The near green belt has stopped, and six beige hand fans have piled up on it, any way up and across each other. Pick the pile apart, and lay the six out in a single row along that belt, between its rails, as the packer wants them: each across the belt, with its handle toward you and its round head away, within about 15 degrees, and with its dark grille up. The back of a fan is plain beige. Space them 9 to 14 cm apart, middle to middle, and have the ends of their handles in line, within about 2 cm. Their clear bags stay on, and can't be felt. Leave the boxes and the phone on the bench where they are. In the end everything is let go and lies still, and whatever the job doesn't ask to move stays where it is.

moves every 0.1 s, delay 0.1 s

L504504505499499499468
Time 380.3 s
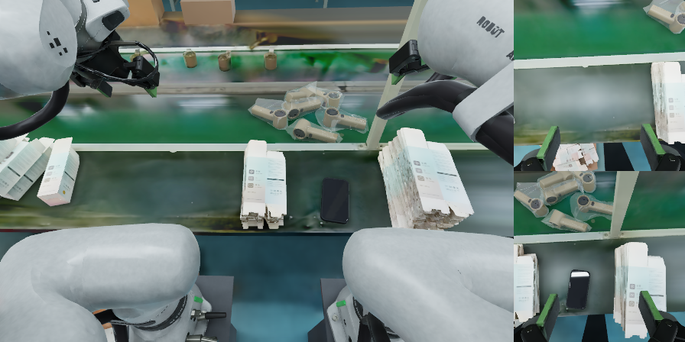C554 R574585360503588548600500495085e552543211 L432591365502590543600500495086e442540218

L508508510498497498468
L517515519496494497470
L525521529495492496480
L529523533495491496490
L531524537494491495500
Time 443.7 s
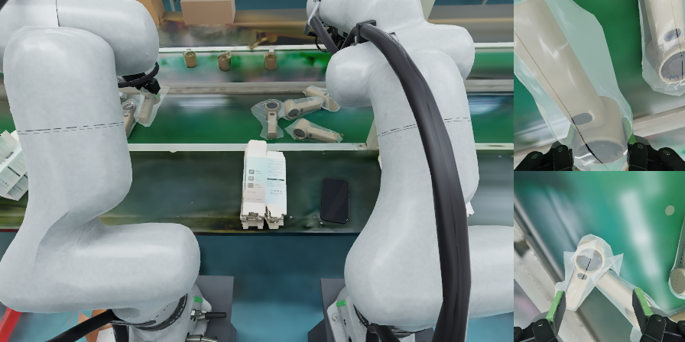C554 R569656463501600493459494409073e555571350 L396662457511597524409500541047e432549343

R510512509499502498500 L499500502
R508512508 L500500503
R506512506 L500500503
R503511504 L500500502
R503510503 L500500503
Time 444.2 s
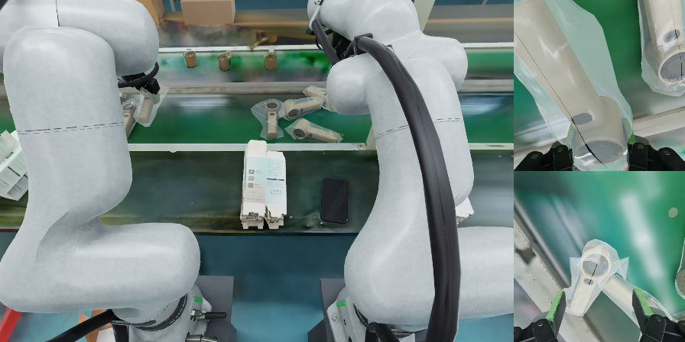C554 R571657465503600492456494411073e557577352 L396662457510597524409500541047e432549343

R503509502 L500500503
R503509502 L500500503
R502509502 L500500503
R501507502 L500500502
R499504501 L500501502
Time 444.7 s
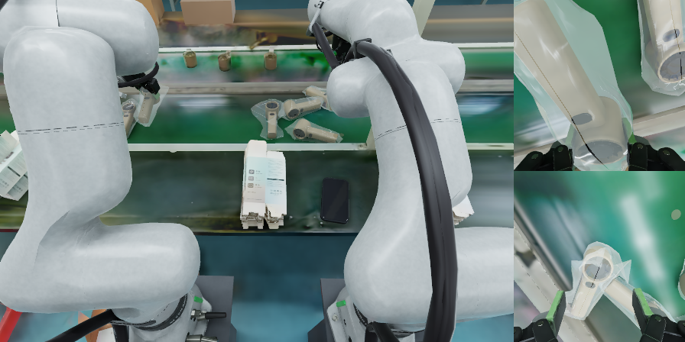C554 R572659465504600491456494411073e557579352 L396662457510597524409500541047e432549343

R498500501 L500501501
R498498500e501502500 L500502501
R498497499 L500502501
R499499499 L500502501
Re501501500 L500502501
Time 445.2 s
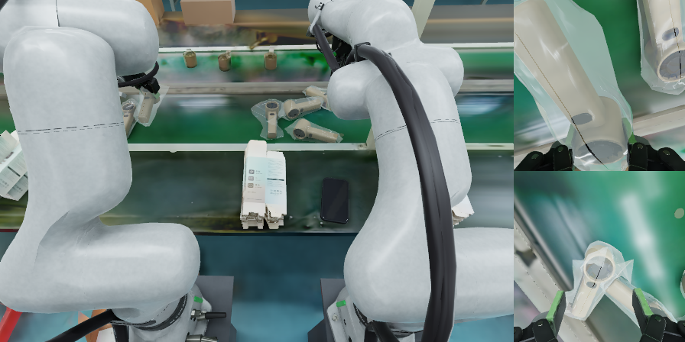C554 R572659466504600492456494410073e558581353 L396661458510597524409500541047e432549343

L500502501
hold
hold
R501499498
R501499498
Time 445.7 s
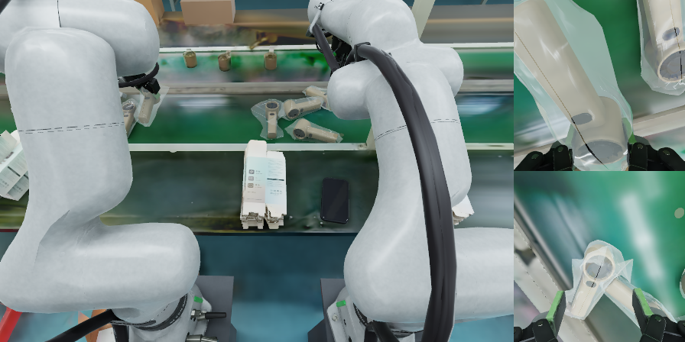C554 R571659466503600492457494410073e558581353 L396662458510597524409499542047e432549344

hold
hold
hold
hold
hold
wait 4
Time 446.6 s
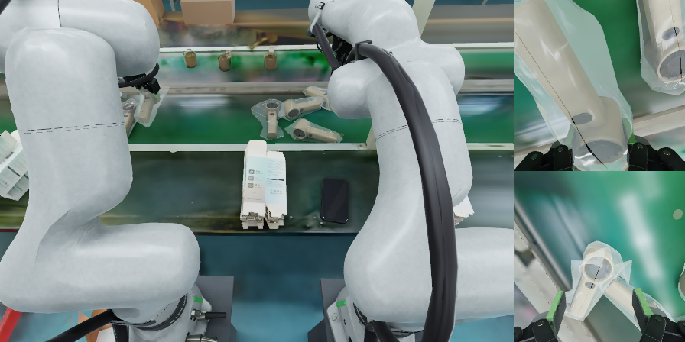C554 R572659465503600491457494410073e558580353 L396662458510597524409499542047e432549344

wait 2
R500501502
R500501502
R500510501 L500506499
R501519500501501500500 L500512499501500499490
R502533500 L500523500
R502544500502502500500 L500531502
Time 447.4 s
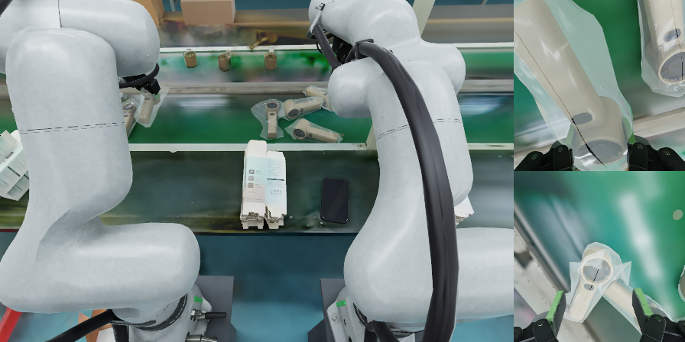C554 R572661465503600491456493410073e558580352 L396663457510597523409500541047e432550344

R501535501 L500526504
R501537502 L500530507503500500490
R500538504 L500534509504501500490
R500536505 L499532509504501500490
R500535506 L499531508504502500490
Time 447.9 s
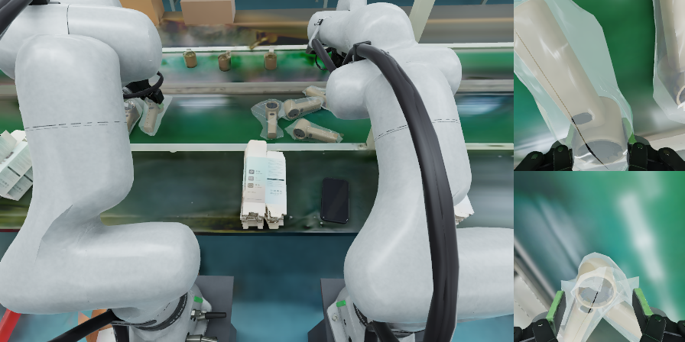C554 R572674463503600491456493411073e557581353 L397674456511597522408501540047e431554347

R501527506 L498522508504502500490
R500519507 L498514508504502500490
R500511507 L498506508504502500490
R500506508 L498502508504502500490
R500505508503501501460 L498500507504502500525
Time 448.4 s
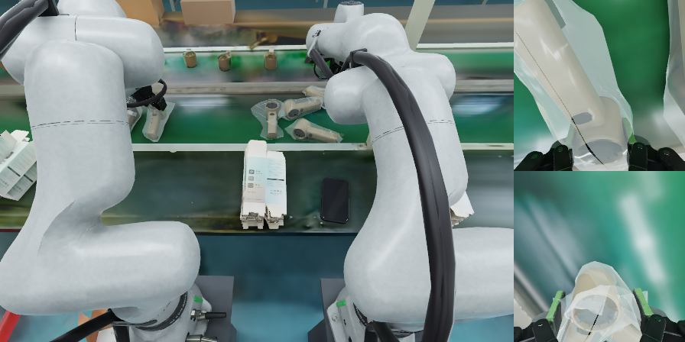C554 R573681463503600491456493411073e557584353 L397681457511597522408501540047e430559349

R500505508502501501460 L499500506503501500525
R499505507502501501460 L499501505503501500525
R499505506502501501460 L499502505503501500517
R500504506502501501460 L499503503503501500508
R500505505501501501460 L499504502
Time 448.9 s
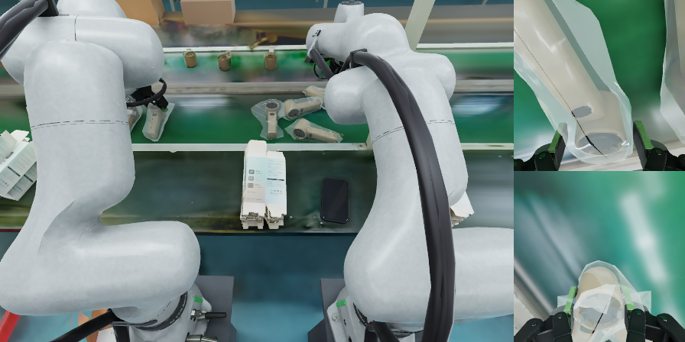C554 R573680463503600492456494411047e557584353 L396680458511596524409501540071e430559349

R500505505501501501460 L500503500
R500505505501501500460
R500505505
R500505505
R500505505
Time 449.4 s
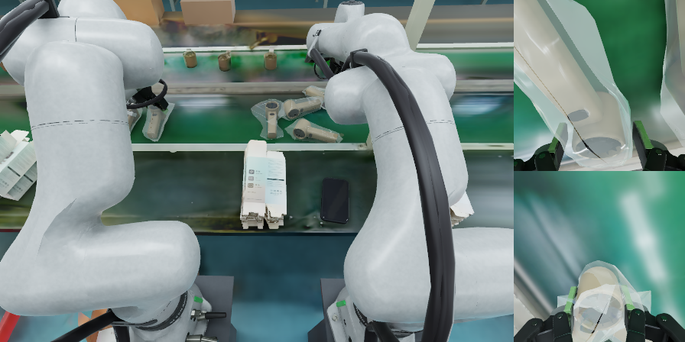C554 R572680464503600492456494411046e557584353 L396681459511596525409500541071e430559349

R500505505
R500500505 L500493498
R500494505 L500488498
R500477503 L499471494
R500460502 L498455491
R495446501501497500490 L498445487
R491434499501494501490 L498443481497501500500
R481441496500487501490 L500456478495501500500
R473455488498480501490 L502470477495501500500
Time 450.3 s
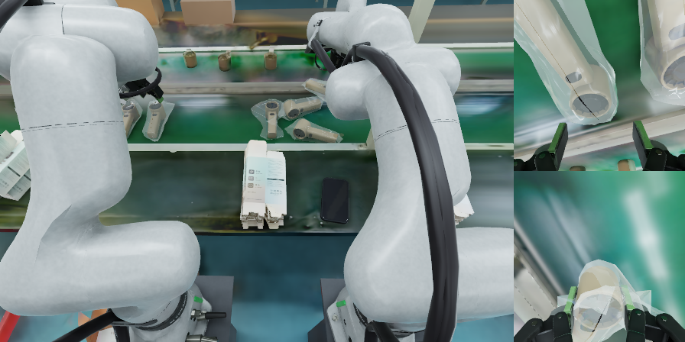C554 R571670467502600496459497409047e557580353 L395667461512595529409498541071e430553346

R467474482497476501490 L503485479495500501500
R464487480496473501490 L504495481494500501500
R464492480496472500490 L503499483494500501500
R466492482498471500490 L503498484495499501500
R467491484499471500490 L502497485495499501500
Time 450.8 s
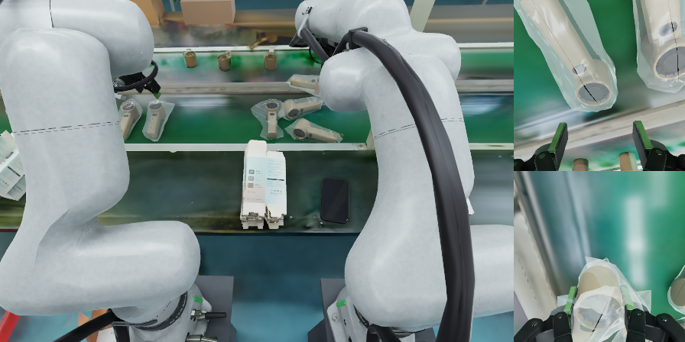C554 R558664465501600495487495401047e552573351 L395662459512595529409499542071e430549343

R468490485499471500490 L501497485495499501500
R468489485499471500490 L502496487496499501500
R468488485500471499490 L502496491497499500500
R468489485500471499490 L501497495
R468489485500471499490 L501499498
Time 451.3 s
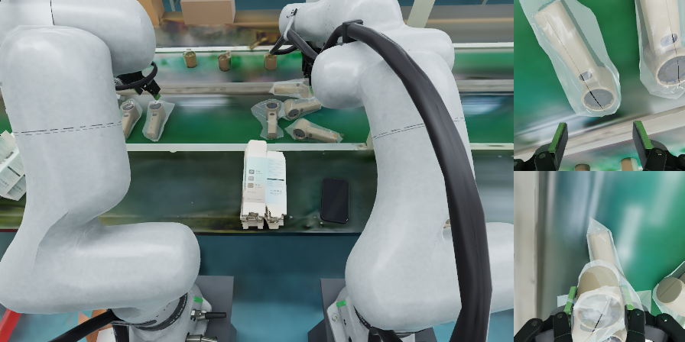C554 R544664464500600496523496403047e548570349 L395662456511596525409500542071e432548342

R469489485500471499490
R469489486500471499490 L500502501
R470489486500471499490 L500501502
R470490486500471499490 L500501502
R470490487500471499490 L499501503
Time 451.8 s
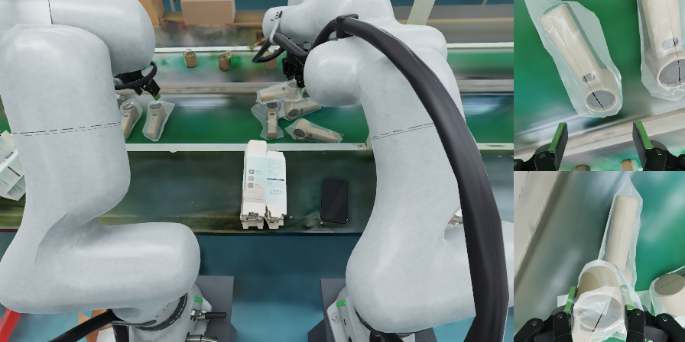C554 R530664461499600497555498417047e544568348 L395661455512596524409501541071e432547342

R470490487500470498490 L499501503
R470490488501470498490 L500501503
R470490489501471498490 L499501503
R471490489501471498490 L499501503
R471490489501471498490 L499501503
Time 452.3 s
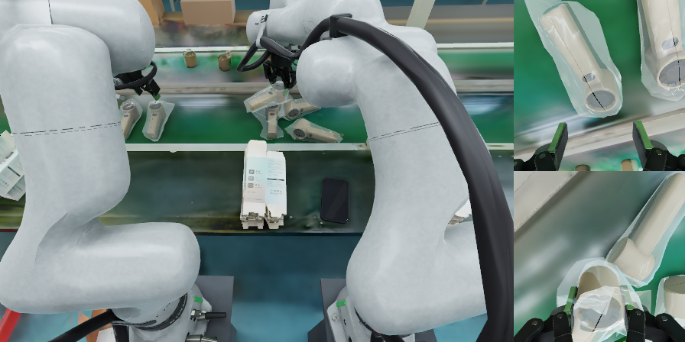C554 R516664459498600497581500441046e540568347 L395661455512596524409501541071e432547342

R471490490501471498490 L499501503
R471490491501471498490 L499501503
R471490492502470498490 L499501503
R471490493502470497490 L499501503
R471491495502471497490 L499501503
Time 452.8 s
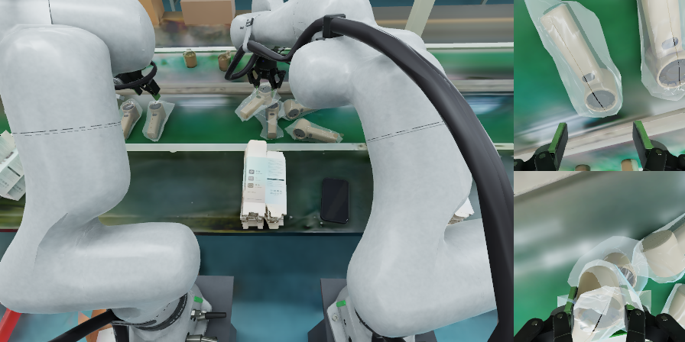C554 R502664456498600498596502473046e537568346 L395661455512596525409500541071e432547342

R470491495502471497490 L500501502
R471492497502472498490
R474493499502474498490
R481494501502479497490
R486495502502482497490
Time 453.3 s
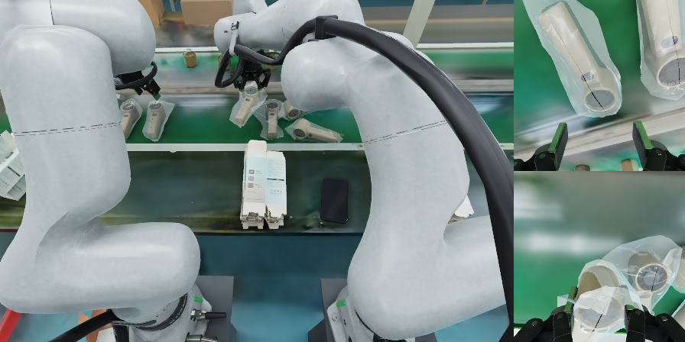C554 R489663453497600499600503507046e533568345 L395662456511596525409500541071e432547342

R489496503501485497490
R491496503501487497490
R493495503501488497490
R494495502501489496490
R497495501500492496490
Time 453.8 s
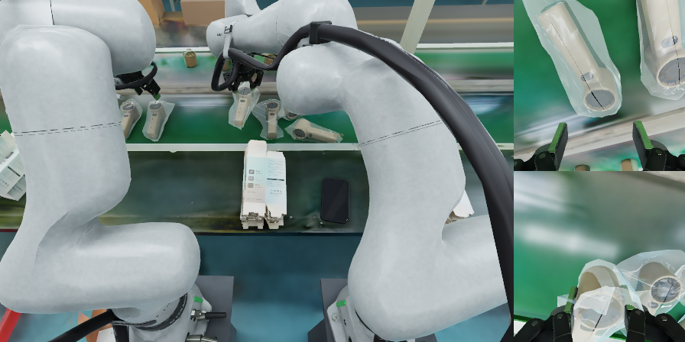C554 R483663453497600500597503524046e532570346 L395662456511596525409500541071e432547342

R497494501500492496490
R497494500500492496490
R498494500500493497490
R500494500500495497490
R502494501500497496490
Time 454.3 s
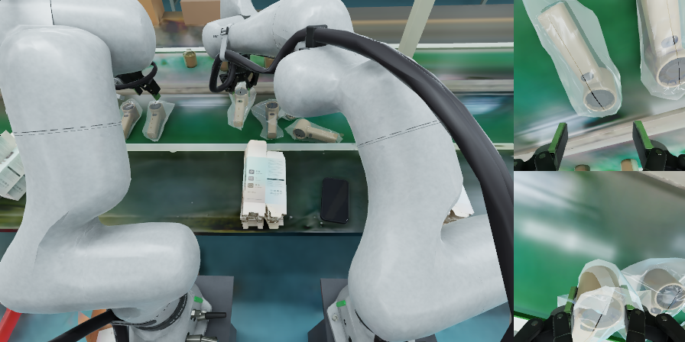C554 R480663453497600501595503531046e530571346 L395662456511596525409500541071e432547342

R504494501500498496490
R505494501500498496490
R505494501500498496490
R505494501500498496490
R504495500500499497490
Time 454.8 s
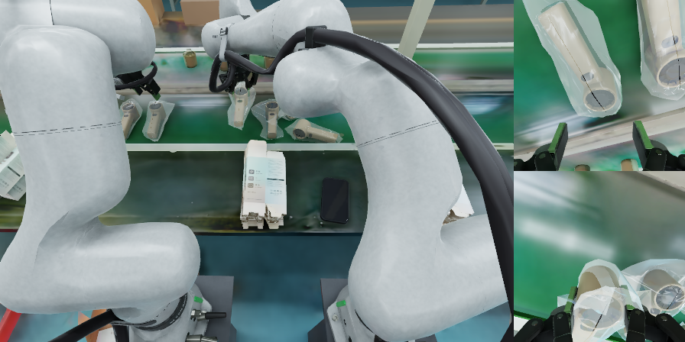C554 R481663453498600501594502533046e530572346 L395662456512596525409500541071e432547342

R502497500
hold
hold
hold
hold
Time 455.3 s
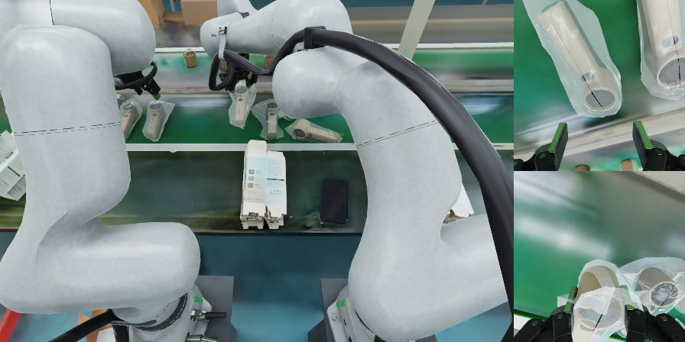C554 R481662453500600501594500534046e530572346 L395662456512596525409500541071e432547342

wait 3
R500506500
R500512500
R500522501
R500530503
R500538505
R499543508
R499538509
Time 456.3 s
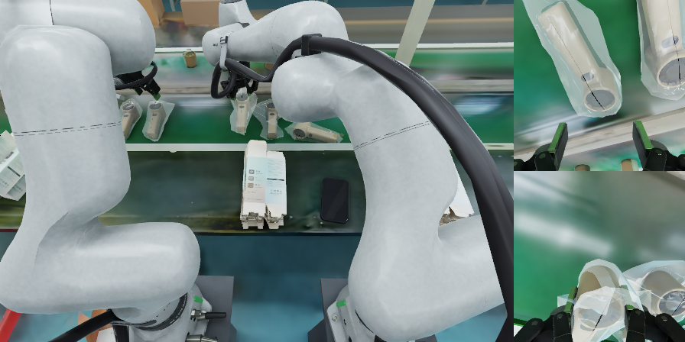C554 R482671452501600498594500534046e530576347 L395662456512596525409500541071e432547342

R498532509
R498521509
R497512508
R497506507
R498504506
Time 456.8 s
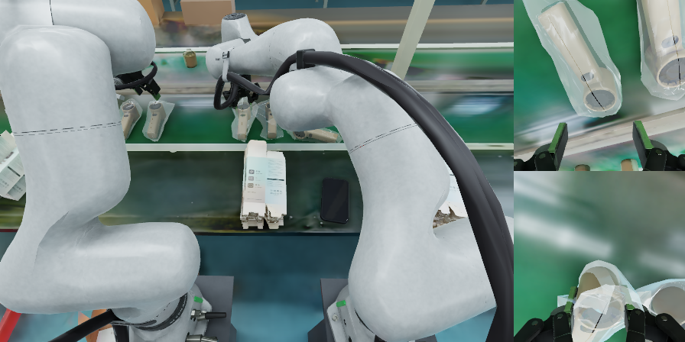C554 R482680453501600498594500533046e529582348 L395662456512596525409500541071e432547342

R498504506502500500525
R498504506502500500525
R499504505502500500525
R499503503502500500518
R500502501501500500509
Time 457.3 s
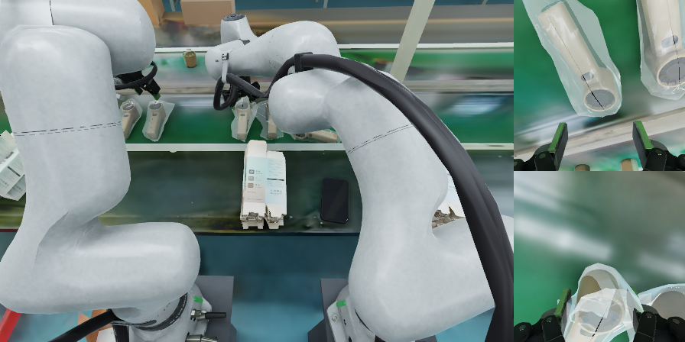C554 R481681454500600500594500534066e529583348 L395662456512596525409500541071e432547342

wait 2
R501499499
R501499499
R501499499
R501499499
R501499499
R501493498
R501487498
R501470497
R501455495
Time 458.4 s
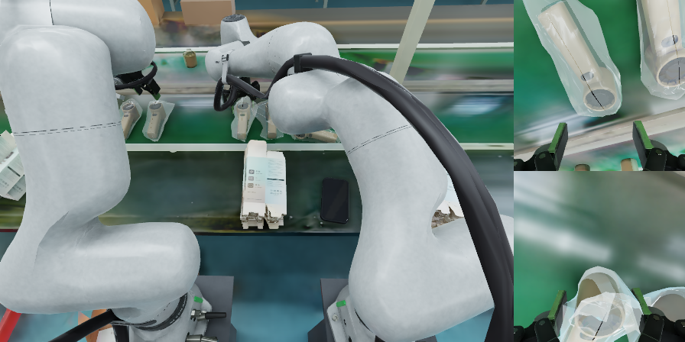C554 R481680455500600501594499534071e529583348 L395661456512596525409500541071e432547342

R511445488498497500500
R521443480497494500500
R534456470496489500475
R544470463495486500475
R548482459495484501477
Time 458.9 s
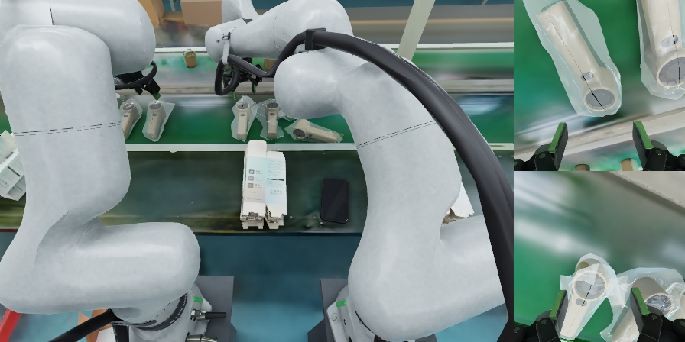C554 R485664456500600504592498538064e532571346 L395661456512596525409500541071e432547342

R535491464496487502487
R533495464497486502500
R533496463498485502500
R537495462499483502500
R530494467499487502500
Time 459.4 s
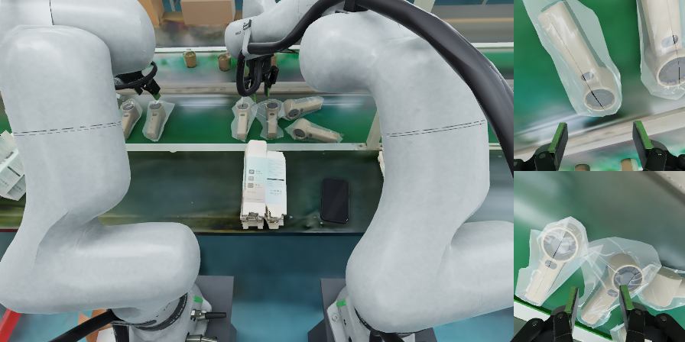C554 R500662448500600500585500552046e540557342 L395661456512596525409500541071e432547342

R533492467500486502500
R534492466500485502500
R538493465500483503500
R530493469500486502500
R531492469500486502500
